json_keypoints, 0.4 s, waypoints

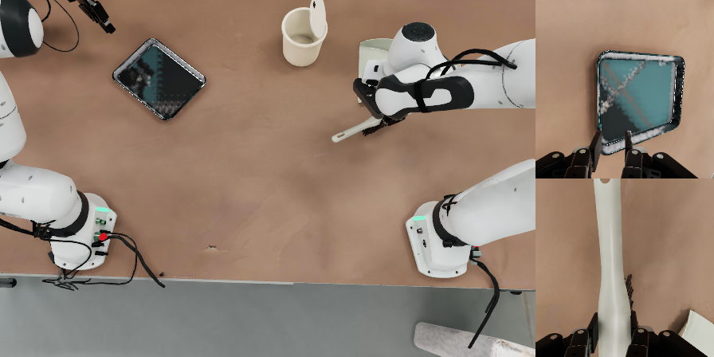R 308 -348 100, -13 -2 -99, 86 50 -12, 35. L 571 484 133, -37 -46 -80, -50 -63 60, 28. Camera -190 -8 1175, 27 -1 -96, 2 -100 1
{"right": {"points": [323.5, -345.1, 218.6, 284.5, -361.7, 103.0, 331.6, -334.3, 96.3]}, "left": {"points": [616.2, 539.7, 229.2, 559.4, 468.7, 147.2, 583.5, 499.1, 118.4]}}

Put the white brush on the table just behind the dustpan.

{"right": {"points": [336.2, -481.1, 219.1, 314.9, -487.5, 100.7, 332.0, -476.8, 98.8]}, "left": {"points": [616.4, 539.3, 229.3, 559.8, 468.1, 147.4, 583.9, 498.4, 118.6]}}
